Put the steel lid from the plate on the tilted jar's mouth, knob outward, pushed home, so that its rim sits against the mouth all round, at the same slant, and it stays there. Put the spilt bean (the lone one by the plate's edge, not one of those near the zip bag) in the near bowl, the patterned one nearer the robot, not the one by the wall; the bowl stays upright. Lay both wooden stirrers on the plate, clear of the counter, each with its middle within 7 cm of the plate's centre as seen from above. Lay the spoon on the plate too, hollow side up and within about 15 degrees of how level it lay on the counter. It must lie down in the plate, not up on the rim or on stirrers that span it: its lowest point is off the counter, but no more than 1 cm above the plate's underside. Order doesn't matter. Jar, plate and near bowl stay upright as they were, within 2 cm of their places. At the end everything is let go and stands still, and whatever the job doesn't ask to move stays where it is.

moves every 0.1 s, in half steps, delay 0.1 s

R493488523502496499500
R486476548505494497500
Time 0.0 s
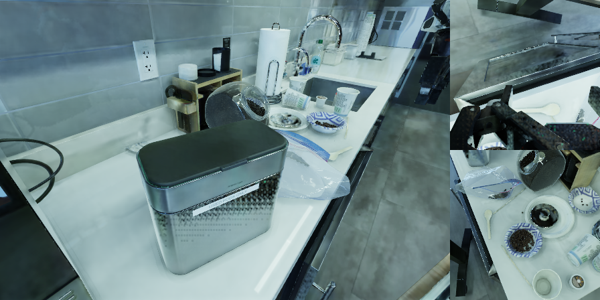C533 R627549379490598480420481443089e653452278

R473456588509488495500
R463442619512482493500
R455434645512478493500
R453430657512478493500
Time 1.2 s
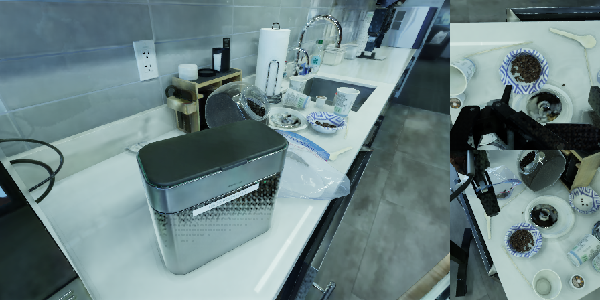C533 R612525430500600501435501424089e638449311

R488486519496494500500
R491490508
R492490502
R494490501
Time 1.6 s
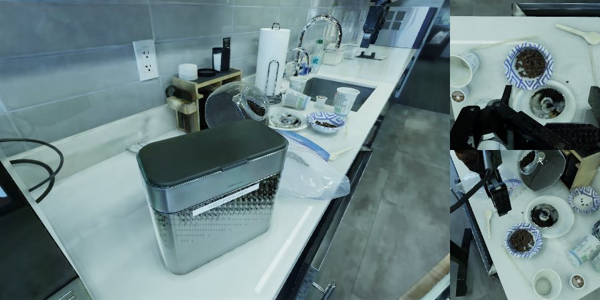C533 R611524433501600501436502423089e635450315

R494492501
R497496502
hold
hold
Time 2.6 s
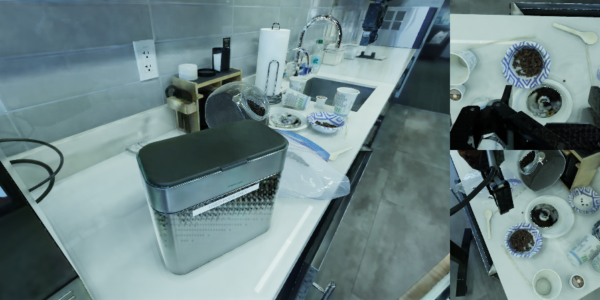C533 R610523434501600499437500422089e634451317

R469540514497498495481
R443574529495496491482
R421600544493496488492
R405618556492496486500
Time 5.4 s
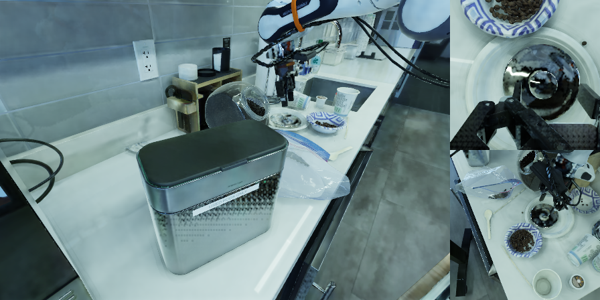C533 R566578455525595484446500416069e600493360

hold
R503520498
R503540498
R503560498
R502574499
R501568502
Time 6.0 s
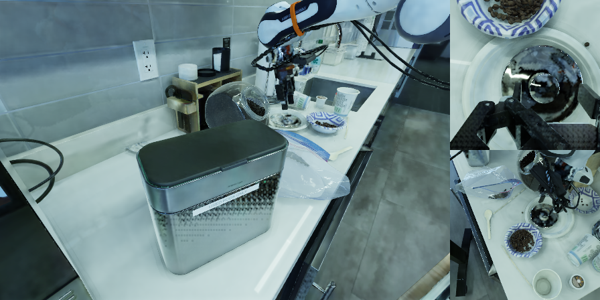C533 R566582455526595483446499416069e600495360

R498556501
R499538503
R498524501
R499516503
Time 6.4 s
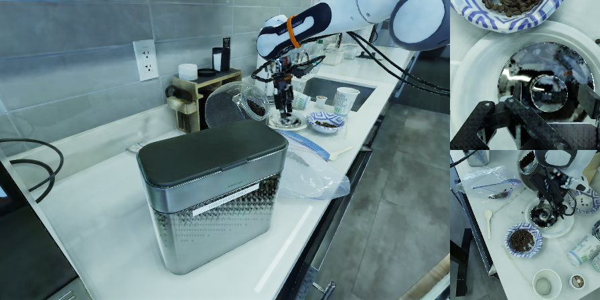C533 R567590455526595482446499416069e599497361

R498512501
R498510501
R498510501
R498508501
R499508503
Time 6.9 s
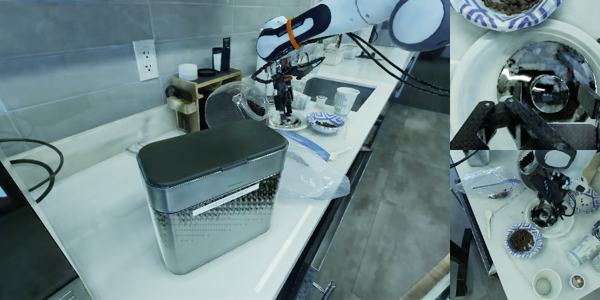C533 R566591455526595483446499416069e599498362

R500506500
hold
hold
R500494496
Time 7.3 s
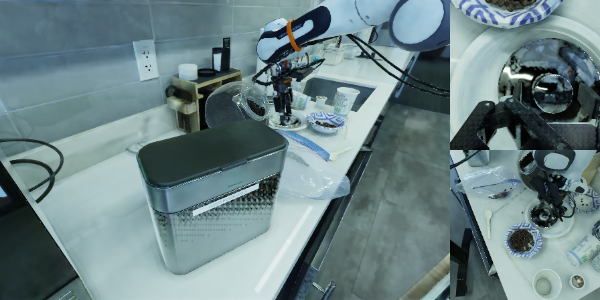C533 R566593455526595484446500416069e599498362

R500492496
R500492496
R500494496
hold
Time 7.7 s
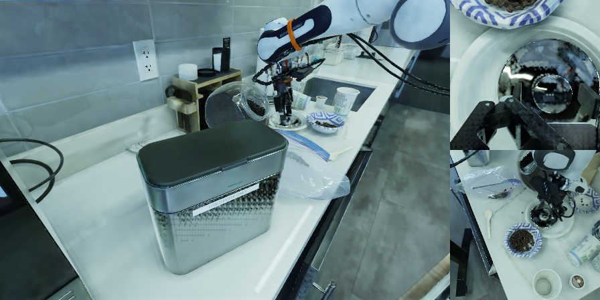C533 R566592455525595484446500416069e599497361

hold
hold
hold
hold
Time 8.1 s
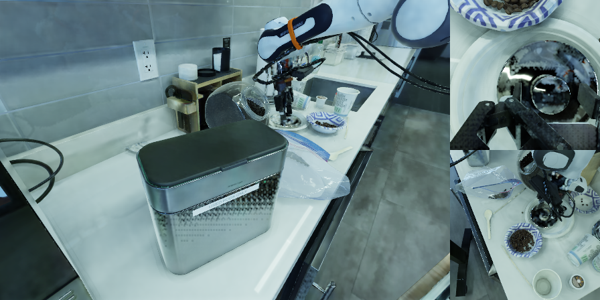C533 R567592455525595484446500416069e599496361

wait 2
R498502501500500500460
R498502501500500500460
R498502501500500500460
R498502501500500500460
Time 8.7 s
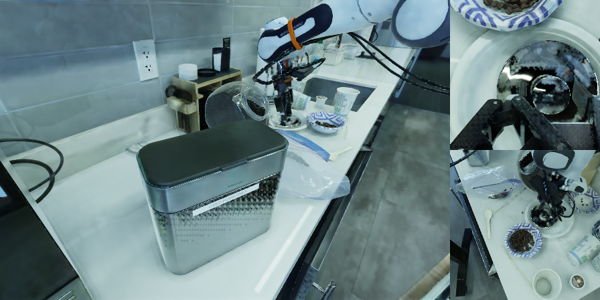C533 R567592455525595484446500416054e599496361

R498502501500500500460
R498502501500500500460
R498502501500500500460
R498502501500500500460
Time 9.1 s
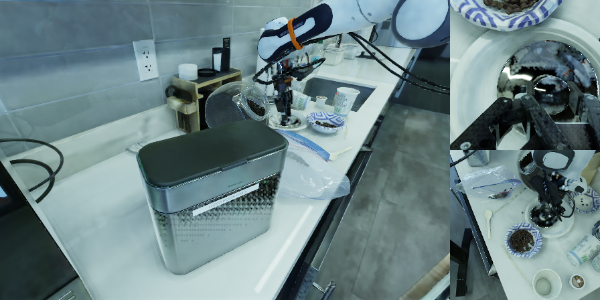C533 R567592455525595484446500416043e599496361

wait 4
R496476498
R494452497
R486410485
R482370473500500500490
R477336460507502512490
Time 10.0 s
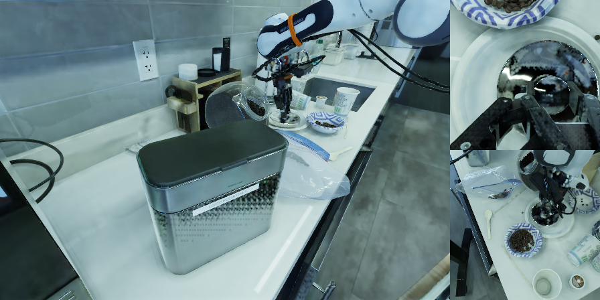C533 R565587455524596484446500416043e600494360

R475318454513504522490
R477310441522506538490
R481310432532508551490
R471328403535508556490
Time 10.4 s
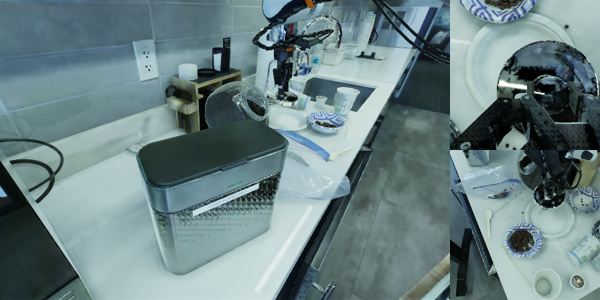C533 R557562453511599494445501417043e604479351

R460350373537508555490
R442392337529506546490
R428430317524506537490
R424464319518504527490
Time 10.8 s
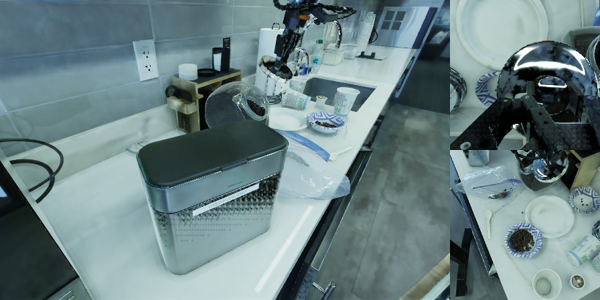C533 R547538442483598513441500419043e617458330

R428482334514502520490
R448492368512502512490
R465494400510500508490
R492494442508500502490
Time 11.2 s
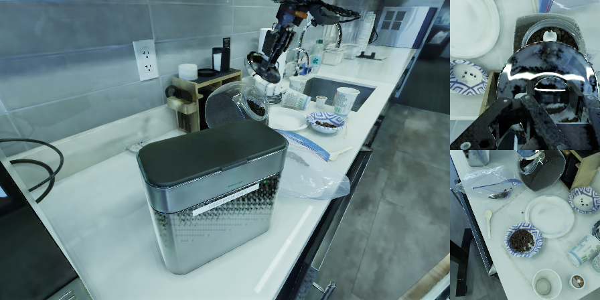C533 R533534419472594519439498421043e624451315

R509494472506500499490
R516494491505500497490
R515492498507498496490
R514492501507498496490
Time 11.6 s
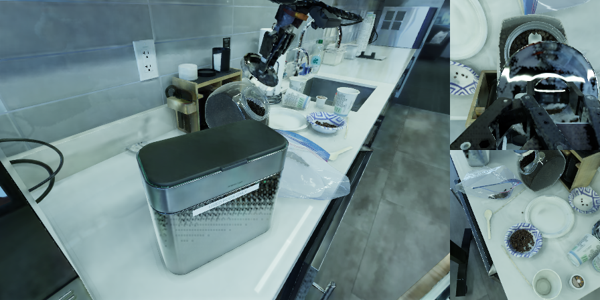C533 R531535413470593520439497421043e626450312

R514492501507498496490
R512494497
R510494497
R505498497
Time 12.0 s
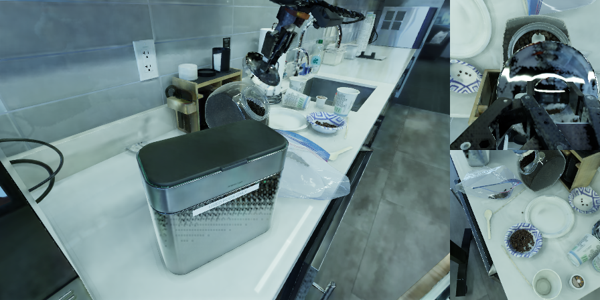C533 R532534414471593522439500421043e627450311

hold
hold
hold
hold
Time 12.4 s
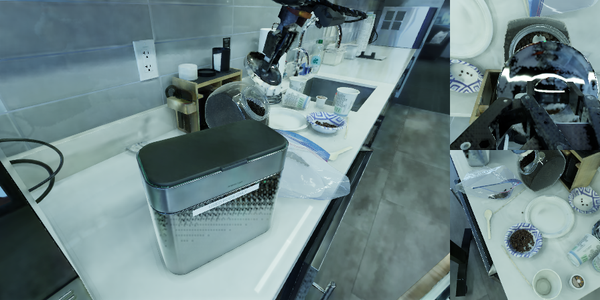C533 R533534413472593522439501420043e628450310

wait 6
R500524500
R505548497
R509574492
R511588491
R512590488498498501490
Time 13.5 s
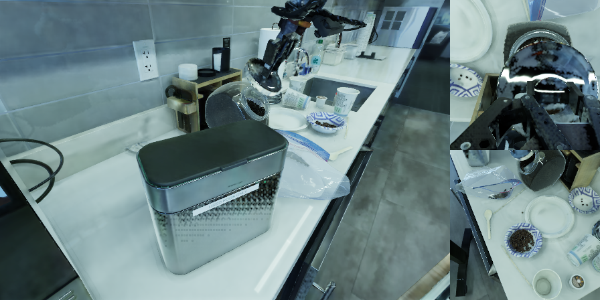C533 R534540413472593523439501421043e627450311

R510586489
R505566493
R501550497
R492532502
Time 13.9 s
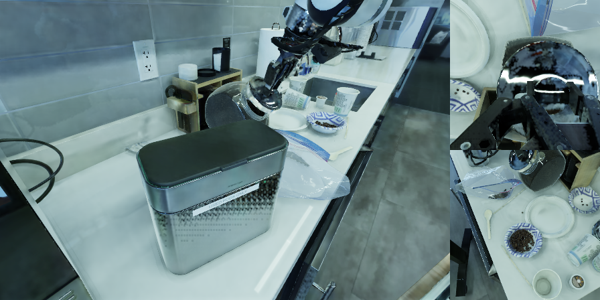C533 R536552411473593523438501421043e625450313

R488522507
R484516509499494503490
R481514511500494504490
R480512514501496506490
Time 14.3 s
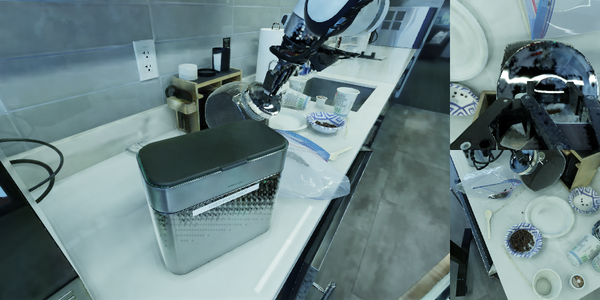C533 R535556412472593523439502421043e624451314

R479512515502496508490
R480514514504496511490
R482516513506496515490
R487518510509496516490
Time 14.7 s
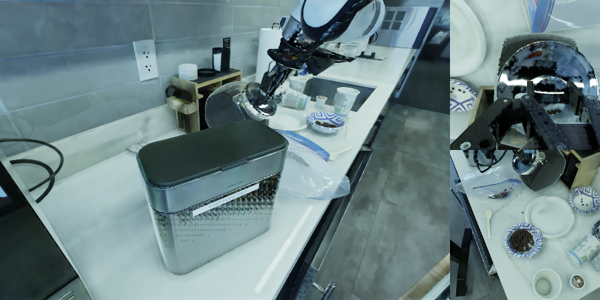C533 R532557413469592525439501421043e622452316

R491520508510496517490
R491516505509498516490
R493514504510498513490
R495510503507498508490
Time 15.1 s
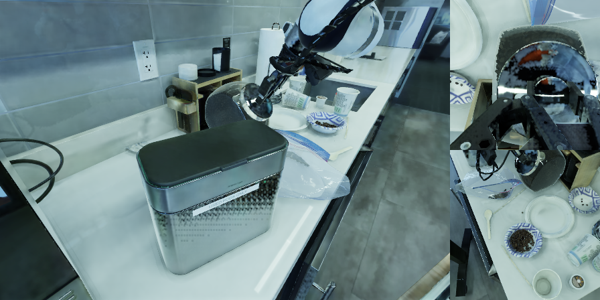C533 R531559414462587530439500421043e621452316

R497508502503496505490
R498506501
R498506501
R498506501
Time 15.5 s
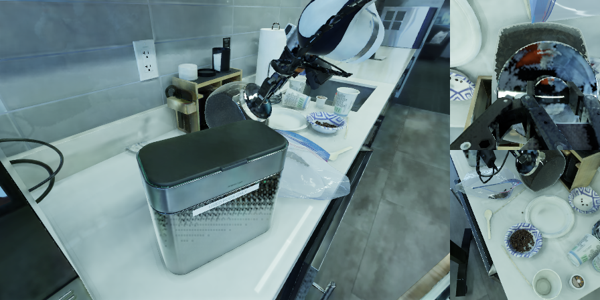C533 R531559415460586531439500421043e621452316

R498506501
R498506501
R498506501
R498506501
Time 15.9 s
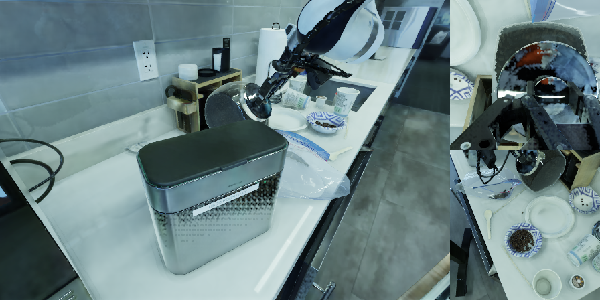C533 R531559415459586531440500420043e621452316

R498506501
R498506501
R498506501
R498506501
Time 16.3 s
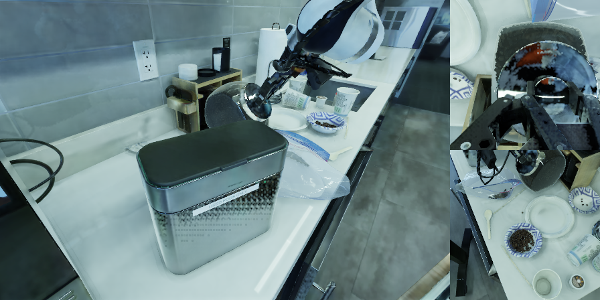C533 R531559415458585531440500420043e621452316

R498506501500500500520
R498506501500500500520
R497506499499500498520
R499500503500502500514
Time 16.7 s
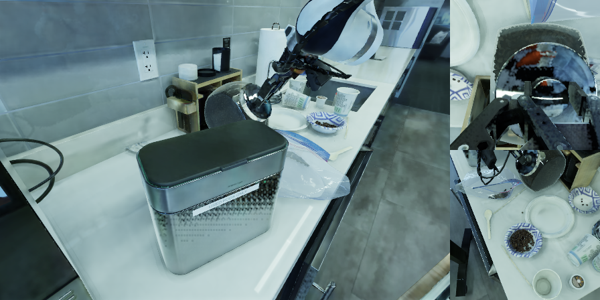C533 R530561414459586530441500419053e620452317

R501488506501502502505
R502484508
R503486505
R505490501
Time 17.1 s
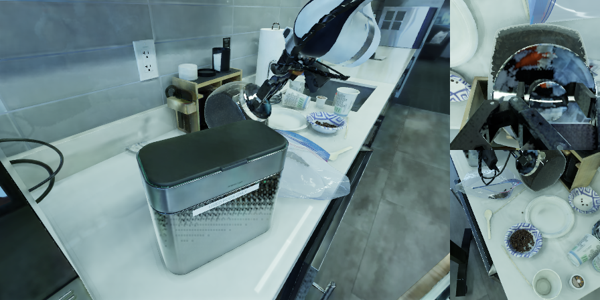C533 R530561415458586531441500419063e620453317

R506494499
R505496497
R504496495
R504496495
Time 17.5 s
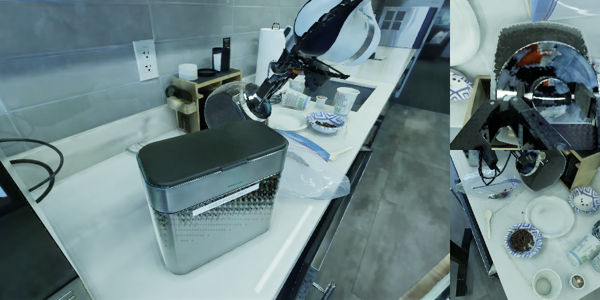C533 R530561415458585531440500420063e620453317

R515470486
R525444479
R554434466496486493500
R581436457493472488500
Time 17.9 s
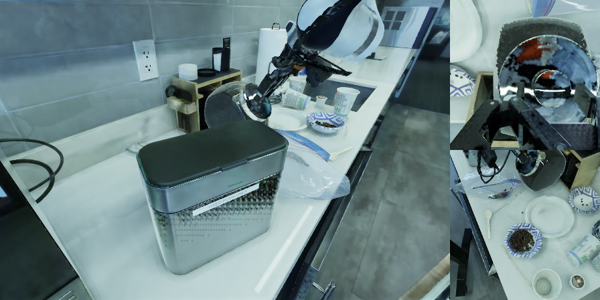C533 R531556415458585531440500420063e622452315

R620472455489446477500
R645508459488426468500
R660540464489412462500
R663558470490404459500
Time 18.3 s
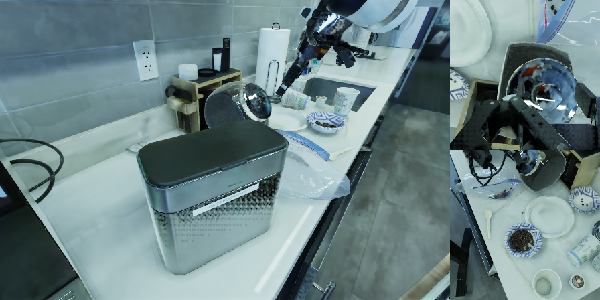C533 R547552410462591516462500407063e631449309

R662576472496404458500
R661584475499404459500
R655596476504412463500
R652606478505418465500
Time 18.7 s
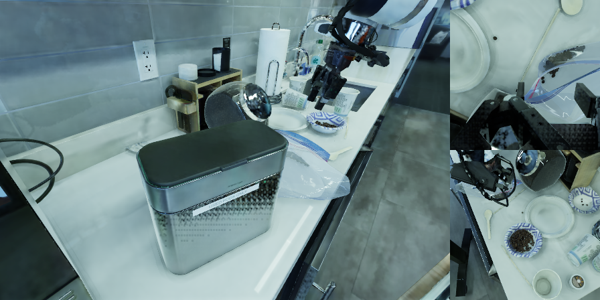C533 R573561407478598499508501400063e634449309

R643610479507426468500
R636610483509432472500
R611594488510444478500
R590580491509454483500
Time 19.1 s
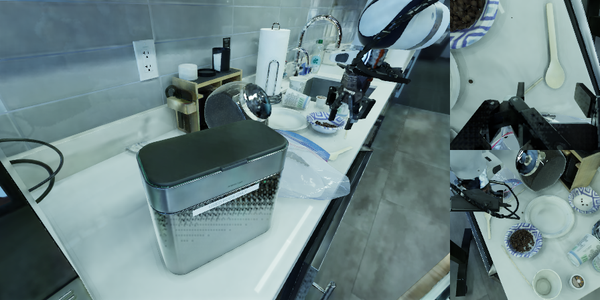C533 R595577404495600497542499409063e635449311

R555550495507468491500
R528528500504480495500
R512512505505488497500
R507508508503490498500
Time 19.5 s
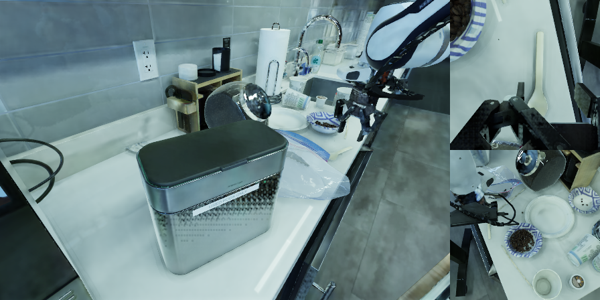C533 R603584402499600498554499416063e635449312

R506506506503492498500
R506508506503494498500
R505506504
R504506502
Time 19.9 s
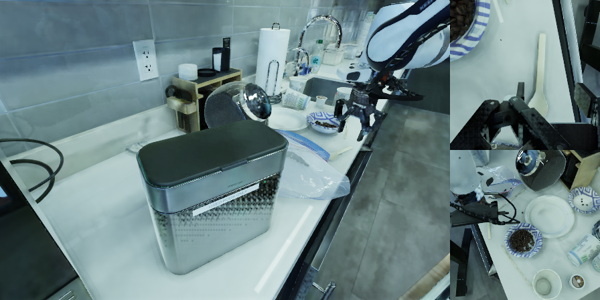C533 R603584403500600500556500417063e635449312

R504504502
hold
hold
hold
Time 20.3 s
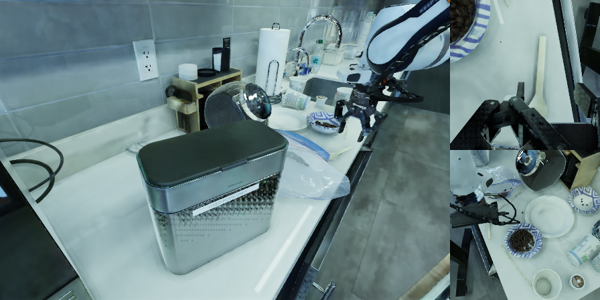C533 R604585403500600500557500418063e635450313

hold
hold
R497520502500498500467
R494540506500498500467
R495558503500498500469
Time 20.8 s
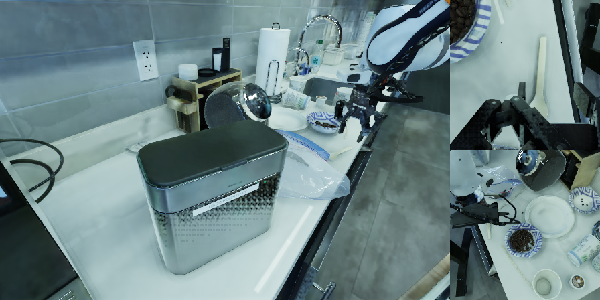C533 R604585403500600501557500418056e634450314

R494568501498500501479
R493562500498502501488
R490550499
R490534499
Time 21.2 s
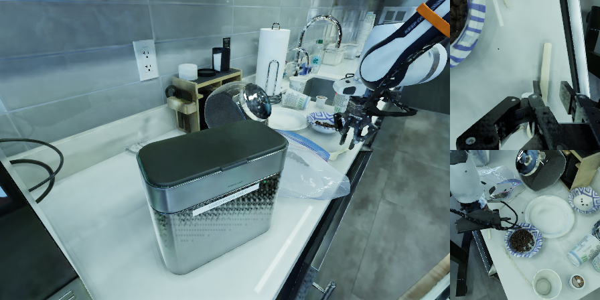C533 R604594404502600501558500419030e631451319

R487522498
R487514498
R487508498
R487504498
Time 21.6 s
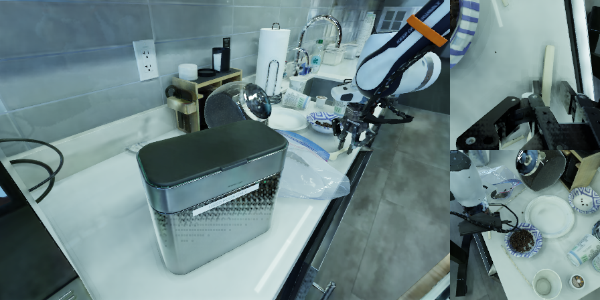C533 R604598404502600501558500419030e628453322

R489502497
R489502497
R490500499
R493500500
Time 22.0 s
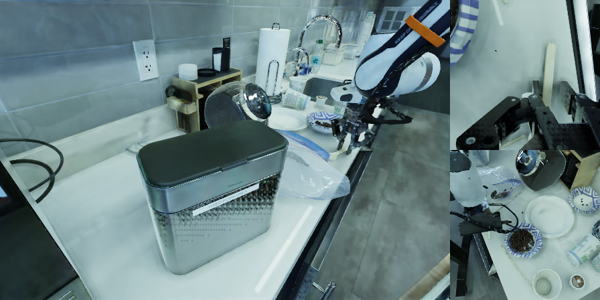C533 R604599404501600501557500418030e628453323

R496500500
hold
hold
hold
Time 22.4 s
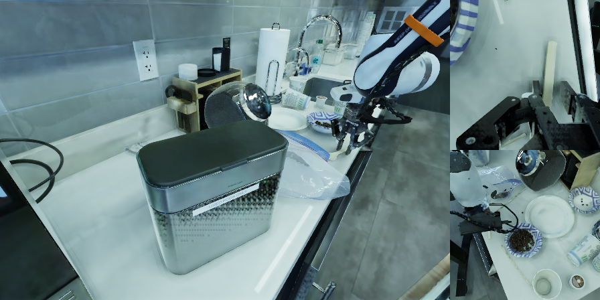C533 R603599404500600500557500418030e628453323

R498500501500498500471
R498500501500498500471
R499500503500500500473
R501500502500500500482
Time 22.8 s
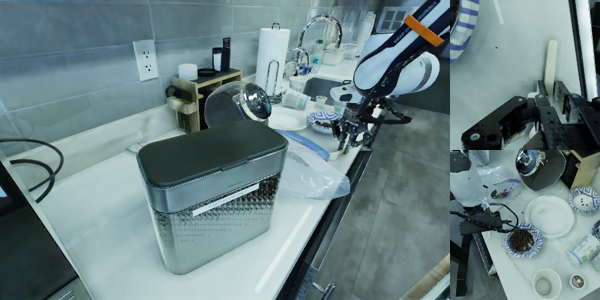C533 R603599404500600500558500418014e628453323

R501500502500500500491
R501500502500500500491
R501500502500500500491
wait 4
R502470499
R502440499
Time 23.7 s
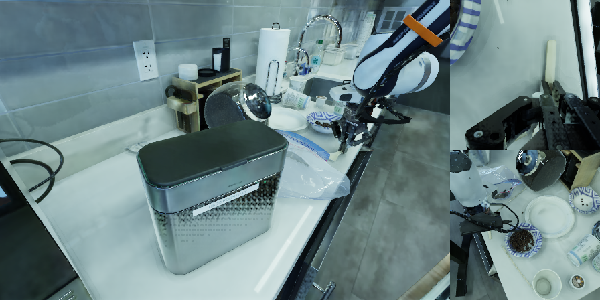C533 R603599404500600501558500418010e628453322

R495400507497504499491
R489368513497510499491
R465384555499528498491
R441414590501544497491
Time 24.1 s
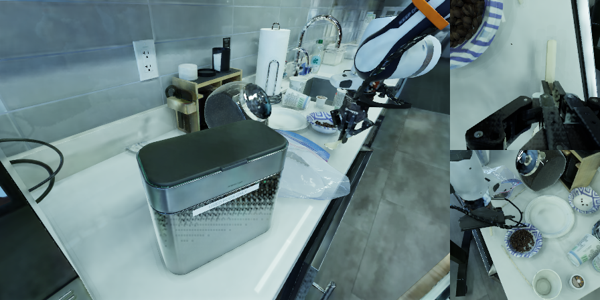C533 R600588408499600500555501417010e630451319

R424456619499554494491
R411490638496560493491
R402514650494564494491
R400524658493566495491
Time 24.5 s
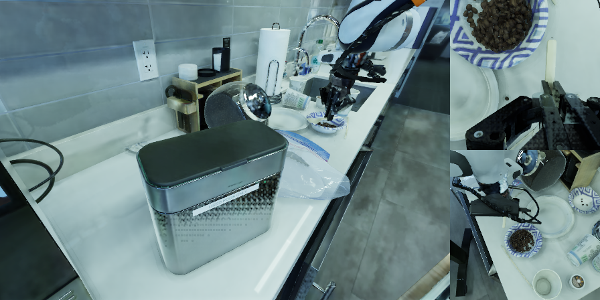C533 R590577424498600503533503406010e626454324

R400524663493566495491
R401520664493566495491
R414536646495558496491
R426552627495550496491
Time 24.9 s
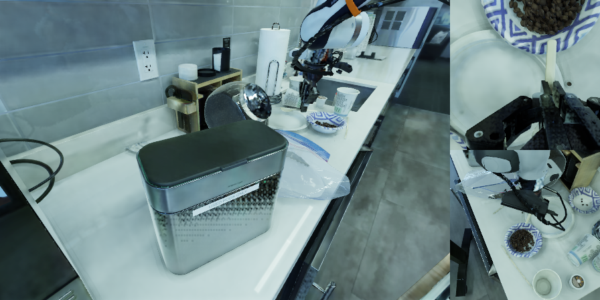C533 R575579446498600502502502400010e613465341

R454576587495536496491
R475590556495526496491
R494582534495516496491
R503564521496512498491
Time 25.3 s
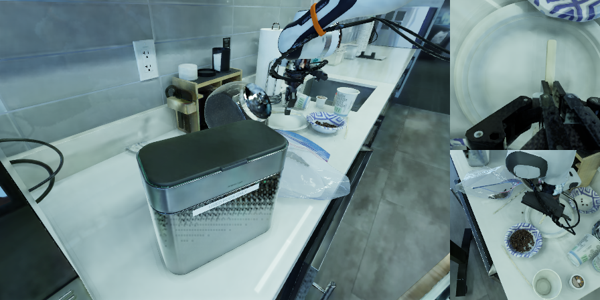C533 R566590457500600501487501401010e605479352

R507540519499510498491
R506524515500510500491
R505510513501508502491
R506504510499508503491
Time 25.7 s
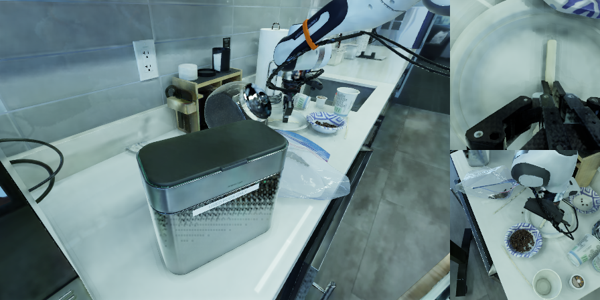C533 R566598458501600500486500401010e603484355

R506500510499508503491
R508498509499508503491
R507500508498506501491
R506500506498506501491
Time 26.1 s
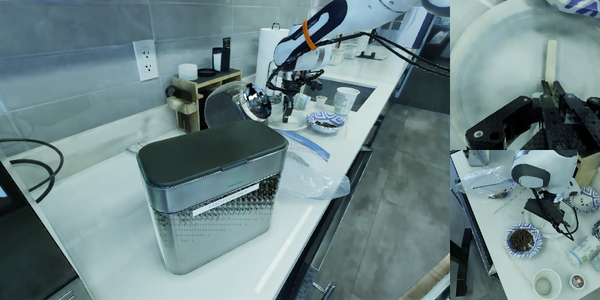C533 R566598459501600500485500401010e603484355

R506500506500506500491
R504500502
hold
hold
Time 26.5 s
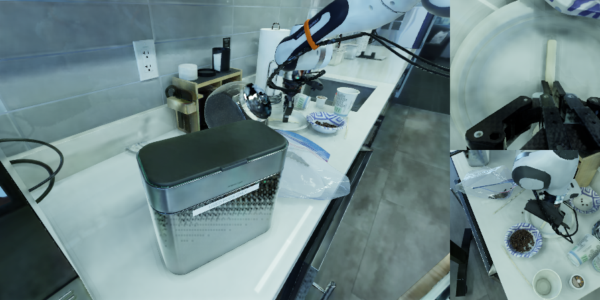C533 R567598460499600500483500402010e604485356

hold
R504500500
R504500500
hold
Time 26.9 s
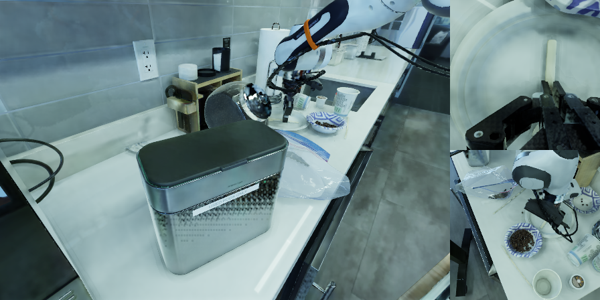C533 R567598460500600500482500402010e604485356

hold
hold
hold
R502500499500500500519
